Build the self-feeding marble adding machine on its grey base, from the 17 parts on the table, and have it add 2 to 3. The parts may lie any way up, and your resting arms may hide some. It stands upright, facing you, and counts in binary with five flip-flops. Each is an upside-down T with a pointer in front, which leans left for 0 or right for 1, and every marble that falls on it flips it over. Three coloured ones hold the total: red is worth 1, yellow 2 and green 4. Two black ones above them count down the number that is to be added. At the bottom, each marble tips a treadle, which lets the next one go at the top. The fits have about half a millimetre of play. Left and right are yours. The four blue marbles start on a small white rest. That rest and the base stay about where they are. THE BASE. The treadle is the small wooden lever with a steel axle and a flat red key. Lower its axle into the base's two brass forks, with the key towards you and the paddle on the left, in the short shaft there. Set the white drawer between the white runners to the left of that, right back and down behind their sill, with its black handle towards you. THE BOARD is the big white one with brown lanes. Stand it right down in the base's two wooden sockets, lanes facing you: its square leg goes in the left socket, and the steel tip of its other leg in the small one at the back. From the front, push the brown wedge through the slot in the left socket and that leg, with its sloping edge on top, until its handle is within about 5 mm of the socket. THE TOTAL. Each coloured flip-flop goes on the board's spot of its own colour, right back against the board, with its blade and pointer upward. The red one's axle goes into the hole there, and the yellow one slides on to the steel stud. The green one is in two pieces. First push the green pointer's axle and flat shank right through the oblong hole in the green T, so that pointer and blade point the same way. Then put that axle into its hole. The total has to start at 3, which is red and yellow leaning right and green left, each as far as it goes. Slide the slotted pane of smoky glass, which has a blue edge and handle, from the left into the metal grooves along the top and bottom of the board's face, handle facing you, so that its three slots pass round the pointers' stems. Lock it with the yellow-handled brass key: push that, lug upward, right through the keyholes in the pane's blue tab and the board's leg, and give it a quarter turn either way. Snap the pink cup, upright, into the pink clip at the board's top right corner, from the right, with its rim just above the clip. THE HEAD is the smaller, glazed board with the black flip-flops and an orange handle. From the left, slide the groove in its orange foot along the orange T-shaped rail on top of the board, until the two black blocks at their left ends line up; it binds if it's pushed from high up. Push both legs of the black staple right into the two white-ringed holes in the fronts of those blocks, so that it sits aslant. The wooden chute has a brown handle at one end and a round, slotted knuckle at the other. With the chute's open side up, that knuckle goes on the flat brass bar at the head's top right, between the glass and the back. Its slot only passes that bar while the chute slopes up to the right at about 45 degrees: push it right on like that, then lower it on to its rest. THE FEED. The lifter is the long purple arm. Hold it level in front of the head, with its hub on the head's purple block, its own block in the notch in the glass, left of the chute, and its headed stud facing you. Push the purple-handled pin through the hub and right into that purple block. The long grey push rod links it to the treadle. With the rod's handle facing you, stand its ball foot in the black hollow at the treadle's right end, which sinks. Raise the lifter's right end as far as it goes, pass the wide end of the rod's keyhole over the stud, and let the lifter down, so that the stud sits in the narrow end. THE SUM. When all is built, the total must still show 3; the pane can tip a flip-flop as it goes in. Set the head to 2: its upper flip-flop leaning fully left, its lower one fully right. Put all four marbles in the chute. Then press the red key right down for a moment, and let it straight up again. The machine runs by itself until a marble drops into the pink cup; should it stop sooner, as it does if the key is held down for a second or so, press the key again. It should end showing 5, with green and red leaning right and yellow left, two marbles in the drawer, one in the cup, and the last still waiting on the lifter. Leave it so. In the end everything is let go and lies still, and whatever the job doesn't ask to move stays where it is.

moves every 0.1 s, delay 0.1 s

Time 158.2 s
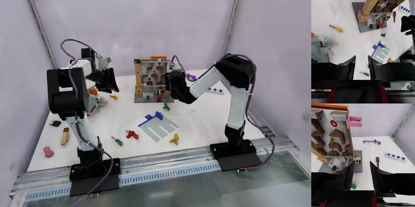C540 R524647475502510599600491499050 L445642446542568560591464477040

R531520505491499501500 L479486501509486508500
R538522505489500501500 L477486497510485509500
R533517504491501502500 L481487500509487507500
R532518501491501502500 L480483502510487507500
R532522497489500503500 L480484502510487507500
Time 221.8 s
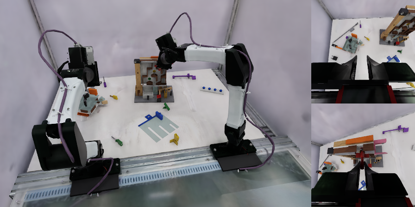C540 R503626483483547586596529503011 L427619431489545589599498513031

R501505506499501506490
R501505503499501505490
R500504503499501504490
R500504505500501504490
R500502506500501504490
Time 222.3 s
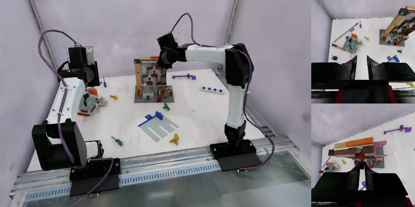C540 R503626484480547586594533504011 L427619431489545589599498513031

R500501508501501505490
R500500506501501504490
R500499505501501503490
R500499504501501503490
R499499503501501503490
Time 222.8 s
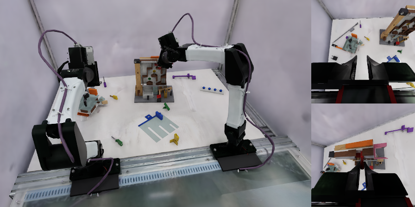C540 R503626486479547586594535504011 L427619431489545589599498513031

R499499502500501503490
R499499502501502503490
R499499502501502503490
R499499502
hold
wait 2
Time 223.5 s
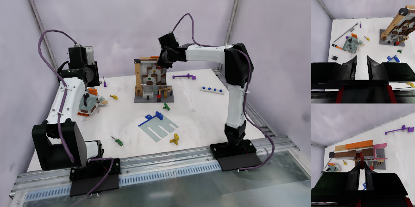C540 R503626486479546586593536503011 L427619431489545589599498513031

hold
hold
hold
hold
hold
